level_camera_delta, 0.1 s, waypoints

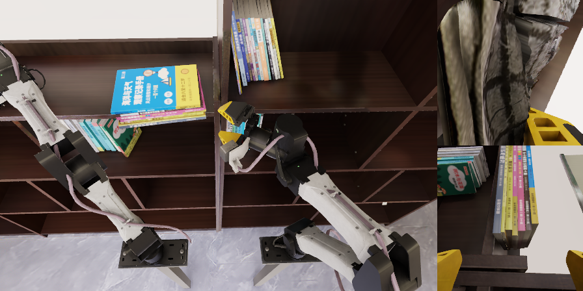R 9 520 425, -86 2 51, -1 -100 2, 94. L -614 510 581, -62 53 58, -49 -84 23, 14. Camera 549, 0 83 56, 100 0 0

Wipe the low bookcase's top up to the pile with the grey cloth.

R500501500500501501501 L485509484498488494497
